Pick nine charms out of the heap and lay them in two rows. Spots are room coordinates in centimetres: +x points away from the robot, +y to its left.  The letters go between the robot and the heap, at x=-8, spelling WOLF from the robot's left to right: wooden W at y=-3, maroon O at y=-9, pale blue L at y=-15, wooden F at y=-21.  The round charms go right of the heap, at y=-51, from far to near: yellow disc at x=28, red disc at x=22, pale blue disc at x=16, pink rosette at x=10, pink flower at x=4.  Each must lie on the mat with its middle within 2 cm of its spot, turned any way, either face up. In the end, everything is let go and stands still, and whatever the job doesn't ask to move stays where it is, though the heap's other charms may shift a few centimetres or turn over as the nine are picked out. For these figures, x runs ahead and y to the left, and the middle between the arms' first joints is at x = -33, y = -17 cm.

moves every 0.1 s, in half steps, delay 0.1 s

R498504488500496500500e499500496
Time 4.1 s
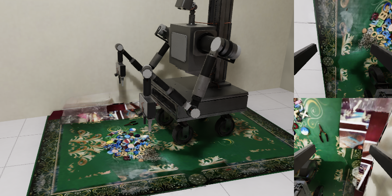C520 R447662771500600498467502594082e501650802 L500661572499600501470499595082e565644586

R493518453498484500500e497500482
R487536413496470499500e493498469
R491552372495458497500e491496455
R498566340493448497500e490494445
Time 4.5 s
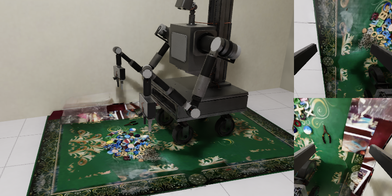C520 R444668759502600496453505588082e500650798 L500661572499600501470499595082e565644586

R513580320494440499500e489492439
R532592311496438499500e490490433
R547600315498438498500e487486431
R557606327500438500500e487484431
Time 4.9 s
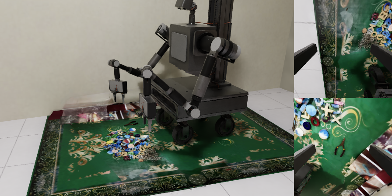C520 R448687721506600493419509559082e498648786 L500661572499600501470499595082e565644586

R565610353503442504500e488482435
R558606376503448506500e489480439
R546598406505456507500e491480443
R532584434505462509500e492480451
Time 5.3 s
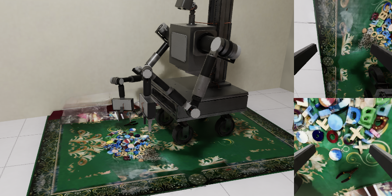C520 R459711691506600496403507521082e496645773 L500661572499600501470499595082e565644586

R519568455505470507500e492482461
R512550470503478508500e493486471
R504528483503488506500e498492484
R501508494e498496490
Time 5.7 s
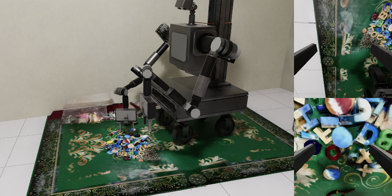C520 R463725683502600500400502502082e494641766 L500661572499600501470499595082e565644586

R501498494
R501496494
R501496494
R501498494
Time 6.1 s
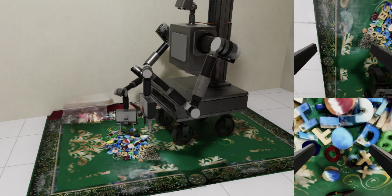C520 R463726682501600501400501501082e494641765 L500661572499600501470499595082e565644586

hold
hold
hold
R502512498498498500471
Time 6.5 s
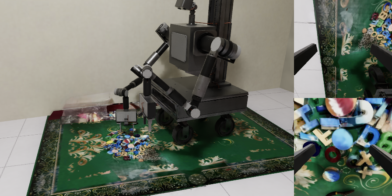C520 R463725682501600501400501501082e494641765 L500661572499600501470499595082e565644586

R501526496498498500471
R502526498500500500494
R502524498
R502514498
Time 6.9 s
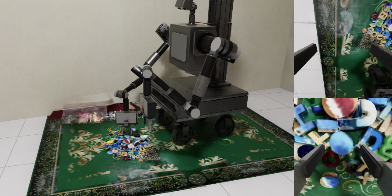C520 R463730681501600500400501500053e495641764 L500661572499600501470499595082e565644586

hold
hold
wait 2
R502508500
R504514499
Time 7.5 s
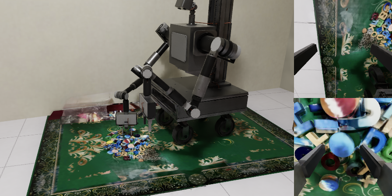C520 R463731681501600500400501500053e495641763 L500661572499600501470499595082e565644586

R504512501
R502510500
R500508500
R500506500
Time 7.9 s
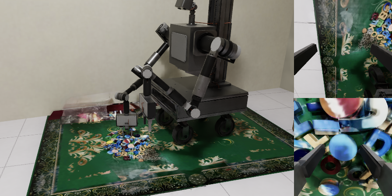C520 R464734681501600500400501500053e496641763 L500661572499600501470499595082e565644586

R500506500
R500506500
R500504500
R500504500
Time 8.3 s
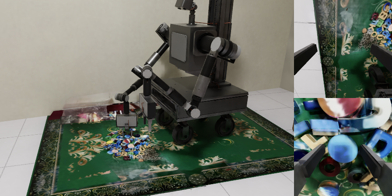C520 R464735681501600500400501500053e496641762 L500661572499600501470499595082e565644586

hold
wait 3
R500500502
R499500504
R498500502500500502478
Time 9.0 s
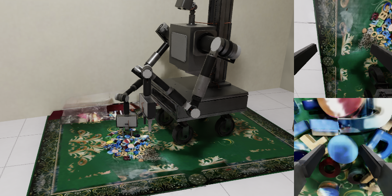C520 R464735681501600500400501500053e497641762 L500661572499600501470499595082e565644586

R500500500500500502478
R500500500500500500489
R500500500500500500489
R500500500500500500489
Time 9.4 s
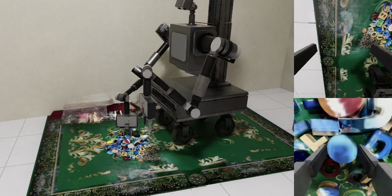C520 R464735681500600500400500500043e497641763 L500661572499600501470499595082e565644586

R500488500
R500476500
R498470500
R498464500
R498472500
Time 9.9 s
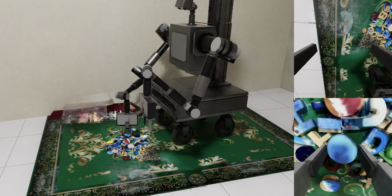C520 R464731682500600500400500499043e496642764 L500661572499600501470499595082e565644586

R500482498
R500490498
hold
hold
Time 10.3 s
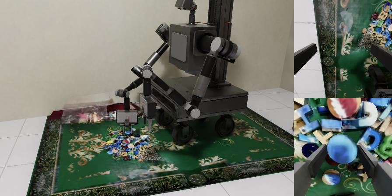C520 R464727681500600500400500499043e495641765 L500661572499600501470499595082e565644586

hold
R489500520500502500507
R480500540
R462500569502504500500
R451502592504506497500
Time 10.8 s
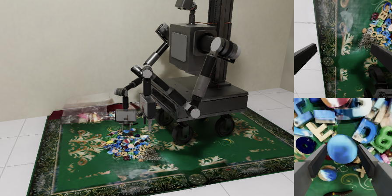C520 R461727687500600500400500501043e493642770 L500661572499600501470499595082e565644586

R444502608504508497500
R441500614506510499500
R439500617506510499500
R441500614506510497500
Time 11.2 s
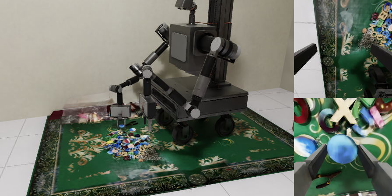C520 R449727710502600504400501507044e489644786 L500661572499600501470499595082e565644586

R439502617508512497500
R439502617506510499500
R442506610504508499500
R445512603504508499500
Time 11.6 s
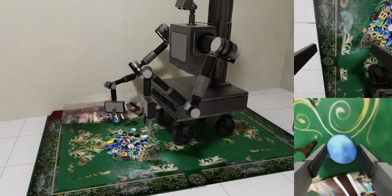C520 R436727734504600508401503514044e485642800 L500661572499600501470499595082e565644586

R469530561504506499500
R489542522
R501534504
R502524500
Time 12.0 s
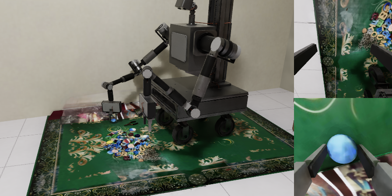C520 R430733745504600509402503518044e485642805 L500661572499600501470499595082e565644586

R500512500500500500516
R500502500500500500516
hold
hold
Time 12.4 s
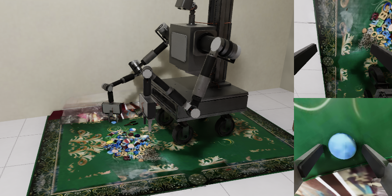C520 R430735745505599509402503518059e485642804 L500661572499600501470499595082e565644586

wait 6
R500480500
R500460500
R513454466496496501500
R526454433494492499500
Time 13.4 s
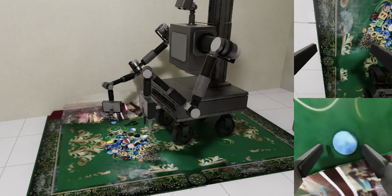C520 R432731744505599509401503516059e485642804 L500661572499600501470499595082e565644586

R536470405491488497500
R542488390491486497500
R547494384490484498500
R549494383488482498500
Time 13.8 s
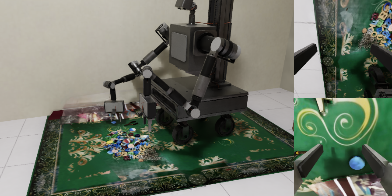C520 R440725724506600503400506508059e485642795 L500661572499600501470499595082e565644586

R549494383488482498500
R549494383486480498500
R547494386486480498500
R549494383488482500500
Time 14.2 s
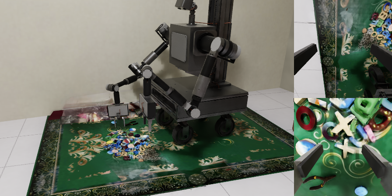C520 R450724699507600494401507493059e487642781 L500661572499600501470499595082e565644586

R551492383490484500500
R549492383490484500500
R543498394490488500500
R540504407492490499500
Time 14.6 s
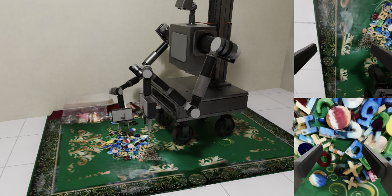C520 R460723674509599487402506480059e491639766 L500661572499600501470499595082e565644586

R526518443496494501500
R512528476
R505528493
R502524500
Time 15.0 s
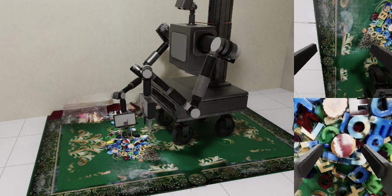C520 R464728664509598484403505477059e494636756 L500661572499600501470499595082e565644586

R500512498
hold
hold
hold
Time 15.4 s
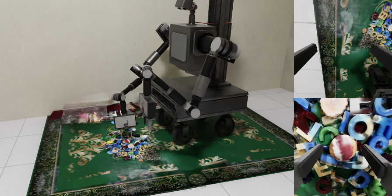C520 R464730664509598484403505477059e495636754 L500661572499600501470499595082e565644586

hold
R502506498
R501514496
R502514498
R502512500
R499510504
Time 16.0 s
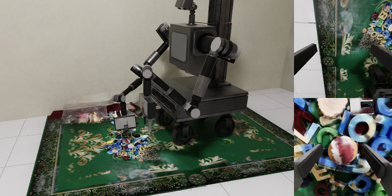C520 R464732663509598484403505477059e495636753 L500661572499600501470499595082e565644586

R499506506
R499506504
R500506502
R500506500
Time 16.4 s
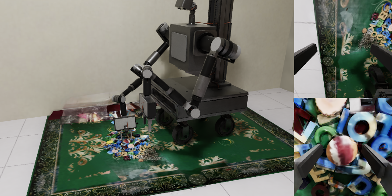C520 R464733663509598484403505477059e496636753 L500661572499600501470499595082e565644586

R500506500
R500506500
R500504500
R500504500
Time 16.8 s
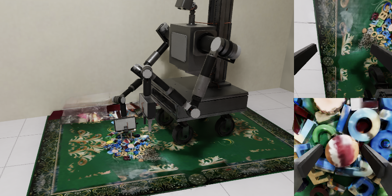C520 R464735664509598484403505477059e496636753 L500661572499600501470499595082e565644586

hold
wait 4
R500500502
R501500504
R498500502500498500480
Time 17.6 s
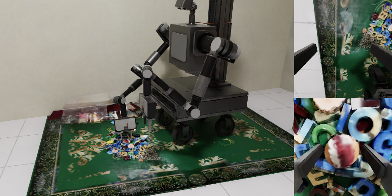C520 R464735664509598484403505477059e496636752 L500661572499600501470499595082e565644586

R500500500500498500480
R500500500500500500489
R500500500500500500489
R500500500500500500489
R498488500
R500478500
